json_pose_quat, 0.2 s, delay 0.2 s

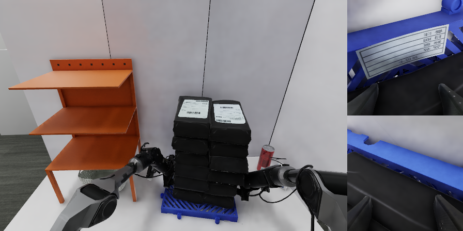R 455 -287 74, 56 35 -75, -83 18 -53, 59. L 512 -46 62, 29 -47 -83, 89 -19 42, 58. Camera -90 -22 683, 89 -2 -45, -3 -100 -1
{"right": {"position": [0.455, -0.287, 0.074], "rotation": [0.348, -0.636, 0.686, -0.065], "gripper": 0.059}, "left": {"position": [0.512, -0.046, 0.062], "rotation": [0.288, 0.770, 0.569, -0.024], "gripper": 0.058}}

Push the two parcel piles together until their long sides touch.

{"right": {"position": [0.456, -0.275, 0.075], "rotation": [0.354, -0.639, 0.680, -0.055], "gripper": 0.060}, "left": {"position": [0.504, -0.057, 0.062], "rotation": [0.286, 0.776, 0.561, -0.026]}}
